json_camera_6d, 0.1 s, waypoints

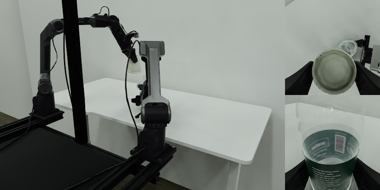R 15 25 1294, -6 -2 100, 100 -2 6, 61. L -47 -189 1261, 47 78 42, 32 29 -90, 59. Camera 476, 0 -95 -32
{"right": {"position": [0.015, 0.025, 1.294], "rotation": [-0.016, -1.000, -0.022, 0.998, -0.017, 0.057], "gripper": 0.061}, "left": {"position": [-0.047, -0.189, 1.261], "rotation": [0.825, -0.554, 0.110, 0.316, 0.292, -0.903], "gripper": 0.059}}

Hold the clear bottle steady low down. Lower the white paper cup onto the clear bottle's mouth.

{"right": {"position": [0.015, 0.025, 1.294], "rotation": [-0.016, -1.000, -0.022, 0.998, -0.017, 0.057], "gripper": 0.056}, "left": {"position": [-0.013, -0.187, 1.241], "rotation": [0.842, -0.534, 0.073, 0.272, 0.303, -0.913], "gripper": 0.056}}
